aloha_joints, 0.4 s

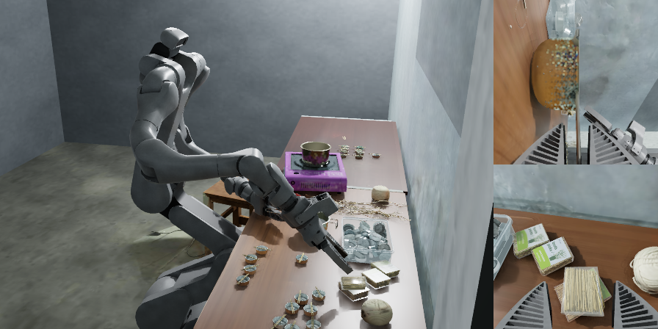R joints -63 -63 -5 -98 63 -54 1, 478 -415 104, 66 12 -75, 18 -98 0, 73. L joints 99 1 2 -95 -68 39 -32, 261 -58 62, 69 -72 -1, 0 -1 100, 26. Base. Camera 456 -1728 866, -19 92 -34, 98 20 0
[1.729, 0.020, 0.038, -1.658, -1.186, 0.676, -0.555, 0.22, -1.101, -1.103, -0.095, -1.713, 1.101, -0.939, 0.022, 0.61, 0.000, 0.000, 0.000]

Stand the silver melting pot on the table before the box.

[1.828, 0.082, -0.016, -1.729, -1.218, 0.704, -0.607, 0.23, -1.101, -1.103, -0.095, -1.713, 1.101, -0.939, 0.022, 0.63, 0.000, 0.000, 0.000]
